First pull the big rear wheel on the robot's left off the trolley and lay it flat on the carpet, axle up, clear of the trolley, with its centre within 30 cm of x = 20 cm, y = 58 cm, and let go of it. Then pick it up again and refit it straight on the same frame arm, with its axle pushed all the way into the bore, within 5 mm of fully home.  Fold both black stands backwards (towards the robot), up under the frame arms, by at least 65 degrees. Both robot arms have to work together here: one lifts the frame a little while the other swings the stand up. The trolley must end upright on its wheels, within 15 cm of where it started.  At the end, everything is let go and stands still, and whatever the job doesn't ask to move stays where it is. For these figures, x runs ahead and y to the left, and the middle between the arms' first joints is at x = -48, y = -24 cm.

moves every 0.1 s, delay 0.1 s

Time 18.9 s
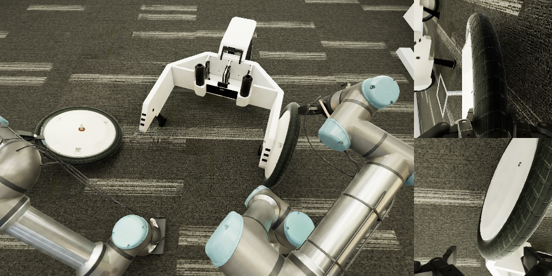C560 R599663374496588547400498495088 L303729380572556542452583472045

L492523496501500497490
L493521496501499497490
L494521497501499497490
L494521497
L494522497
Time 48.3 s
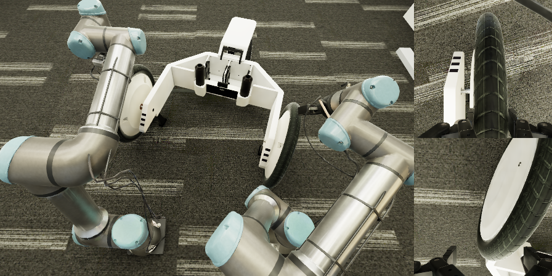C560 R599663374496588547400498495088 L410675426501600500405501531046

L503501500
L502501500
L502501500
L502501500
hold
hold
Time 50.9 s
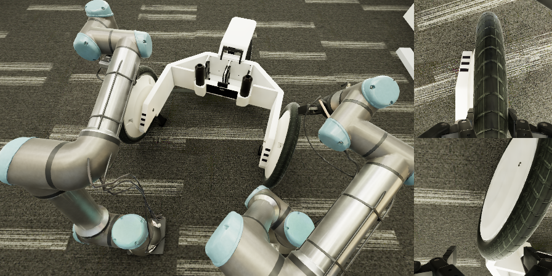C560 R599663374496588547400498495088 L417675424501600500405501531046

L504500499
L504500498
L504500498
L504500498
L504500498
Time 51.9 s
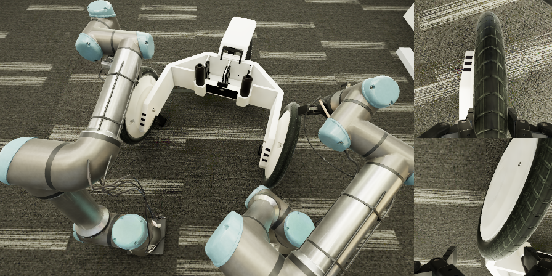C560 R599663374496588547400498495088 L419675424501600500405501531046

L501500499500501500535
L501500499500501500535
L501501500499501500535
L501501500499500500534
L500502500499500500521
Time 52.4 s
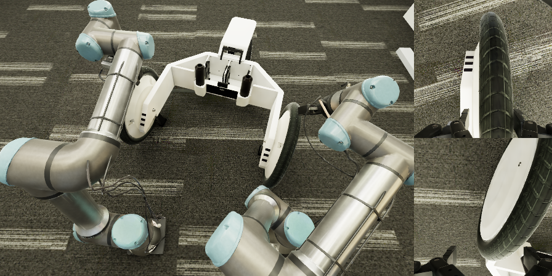C560 R599663374496588547400498495088 L419675423501600500405501532067

L499502501499500500506
hold
hold
hold
hold
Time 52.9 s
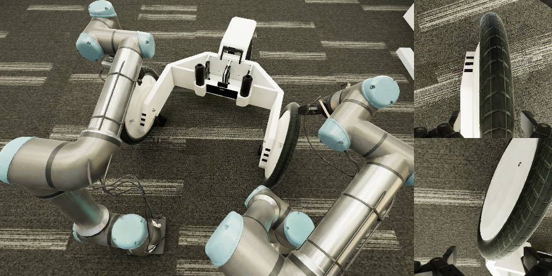C560 R599663374496588547400498495088 L419675424501600499405502532080

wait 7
R498500500
R493500499498501499500
R485500497497502499500
R476500494495504498500
R467498492494505496500
R460496489493507495500
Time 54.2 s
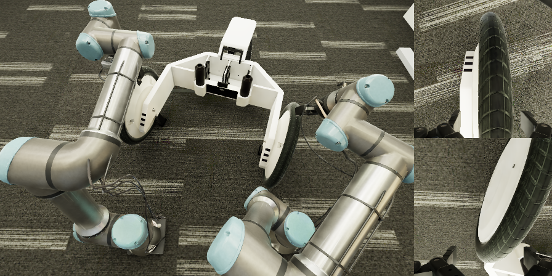C560 R596663374498590544400499497088 L419675424501600499405502532080

R454493487494509493500
R451490485496510491500
R449485484499511490500
R448480483502512489500
R448475482506512489500
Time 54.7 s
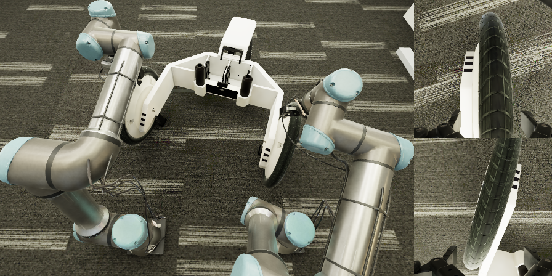C560 R583661369508592539400506506088 L419675424501600499405502532080

R450471482509513490500
R452468482513512491500
R455467483515511493500
R459467484516510494500
R465469486515508496500
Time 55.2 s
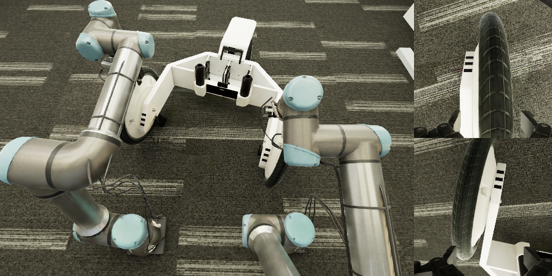C560 R568653363523586545403515519088 L419675424501600499405502532080

R471473488514506498500
R479479491511504499500
R486486494507503500500
R492491497504502500500
R496495498
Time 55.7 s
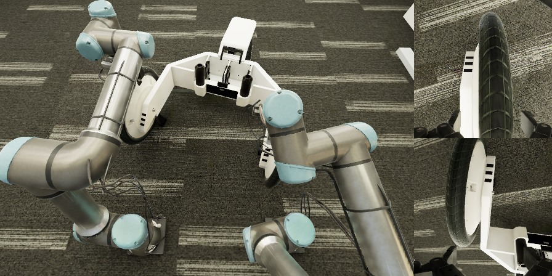C560 R560646360528579554405514527088 L419675424501600499405502532080

R498497499
hold
hold
hold
hold
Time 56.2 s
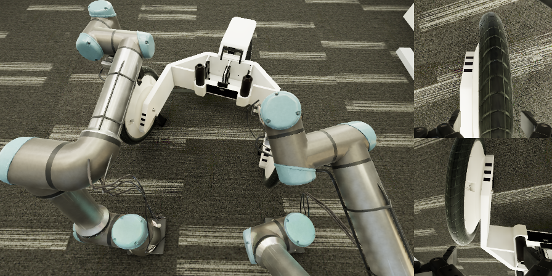C560 R559645359528579555405514528088 L419675424501600499405502532080

hold
R499510501498500499500
R497538503491502494500
R495576503481505486500
R494617497471507475500
R495603496475506477500
R496621486471504467500
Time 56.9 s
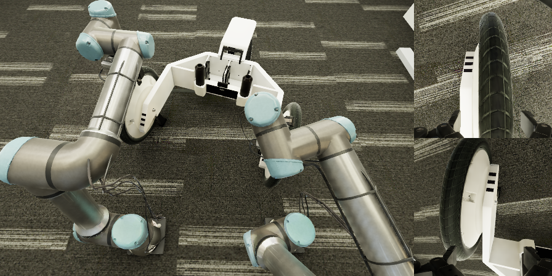C560 R558660360538582543408527529088 L419675424501600499405502532080

R499629475471500456500
R500603476477498462500
R502607469478493452500
R503600465481485446500
R503597463483477441500
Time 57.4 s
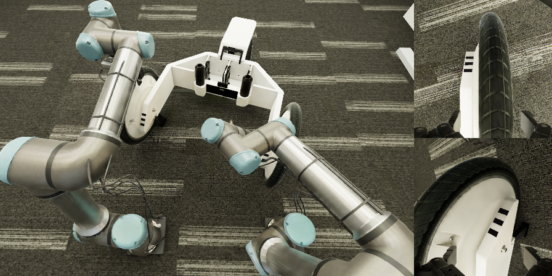C560 R558694354569569522428567518088 L419675424501600499405502532080

R502587465486471442500
R500571470489469449500
R499552478493473462500
R499533486495481475500
R500519492497488486500
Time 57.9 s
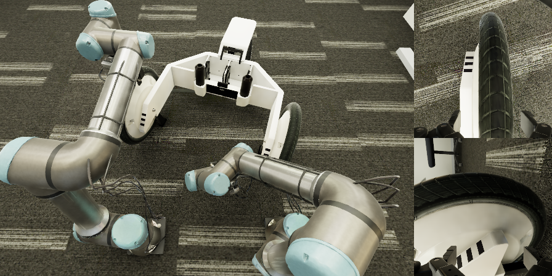C560 R558719345589527537473596494088 L419675424501600499405502532080

R501510495498494493500
R501505497499497496500
R501503498
R501502499
hold
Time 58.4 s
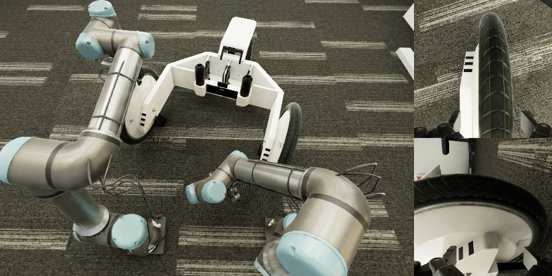C560 R558722343588520544482598491088 L419675424501600499405502532080

hold
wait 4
L503485508505500497500
L511445529518501488500
L519383552536504478500
L517389547534504480500
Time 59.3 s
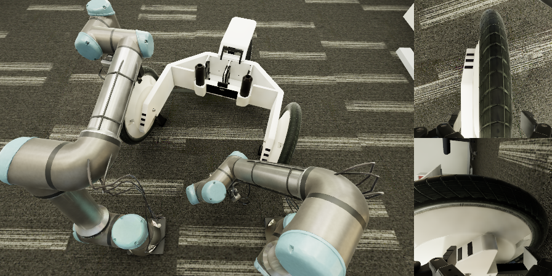C560 R558723343588519544483598491088 L420671426504600504405503532080

L519334552548508475500
L513367535537507481500
L509398523528506487500
L508363515536509485500
L506393508528507489500
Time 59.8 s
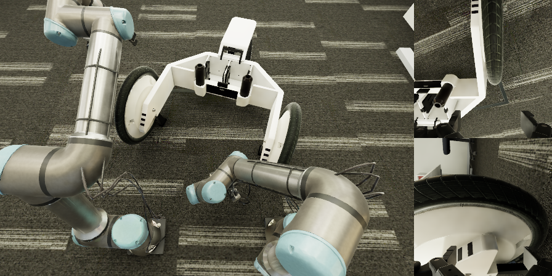C560 R558722343588519544483598491088 L425633440526588541409508540080

L506359501537510488500
L504390497529508491500
L504398492527508493500
L502429492519505496500
L501454493512503497500
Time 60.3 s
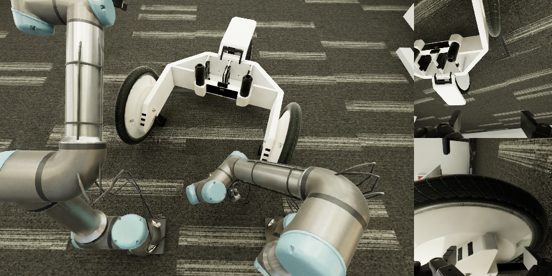C560 R558722343588519544483598491088 L426599441538568563413503549080

L501473495507502499500
L500486497504501499500
L500493498
L500496498
L500498499
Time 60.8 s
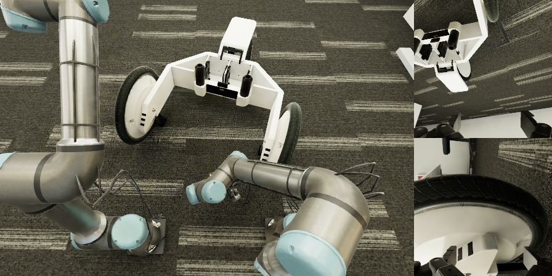C560 R558722343588519544483598491088 L427590440541562567414501551080

hold
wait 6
L506506503499502500500
L522520510499506501500
L548544520498514501500
L581574528497523501500
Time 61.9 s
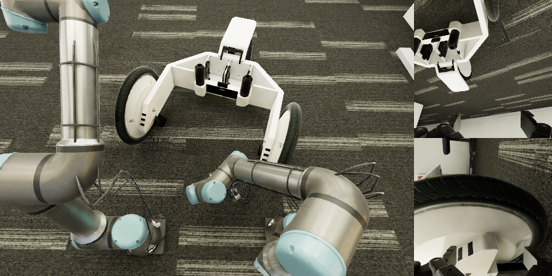C560 R558722343588519544483598491088 L428591441542562567415500553080

L573566524498520501500
L599590523497527501500
L577570515498521500500
L605597510497529500500
L583576505498523500500
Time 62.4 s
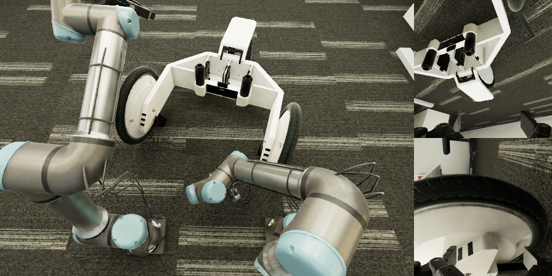C560 R558722343588519544483598491088 L452613448555564554429501571080

L614606494497531499500
L589584492498524499500
L618615474497533498500
L592590476498526498500
L617619452497534497500
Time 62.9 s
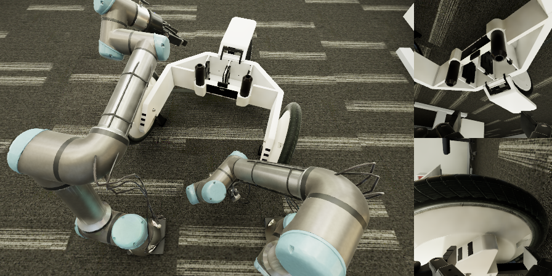C560 R558722343588519544483598491088 L481641448568565534452504588080

L589592459498526498500
L566569466499520498500
L582590443498526497500
L563570453499520497500
L586602420497530495500
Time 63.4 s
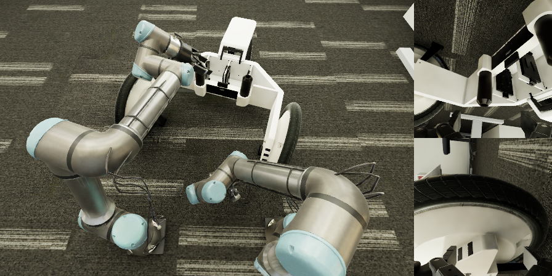C560 R558722343588519544483598491088 L508668437576563513477507597080

L566581434498524496500
L577602403497531495500
L557577422498524496500
L561591396497529494500
L543568418498522495500
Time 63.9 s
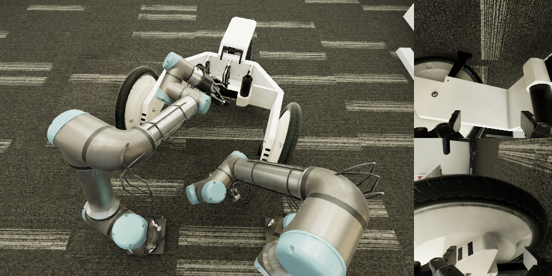C560 R558722343588519544483598491088 L531695415579560490505509599080

L543578397497526494500
L530558421497519495500
L527563405497522494500
L522562400496522494500
L517557401496522494500
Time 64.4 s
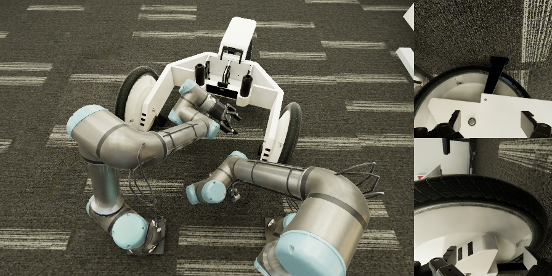C560 R558722343588519544483598491088 L543716388578555470529511595080

L511546418497518495500
L506530443498512496500
L503518466499507498500
L501509482499504499500
L501504491
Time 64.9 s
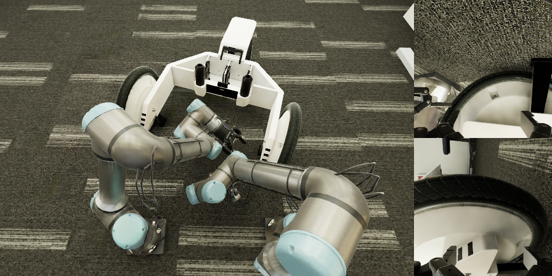C560 R558722343588519544483598491088 L547729366574551456545512588080

L501502496
L500501498
hold
hold
hold
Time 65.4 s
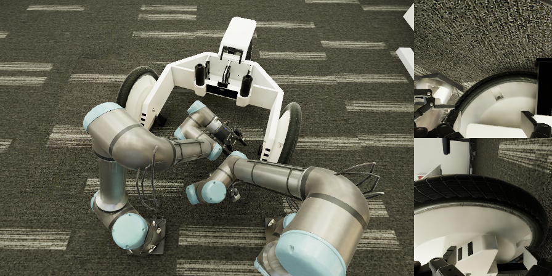C560 R558722343588519544483598491088 L547729365573550454546512588080

hold
L506501507501499499500
L520504523501497497500
L540509546502494493500
L558516568502491489500
L570526584502489486500
L572536589501488484500
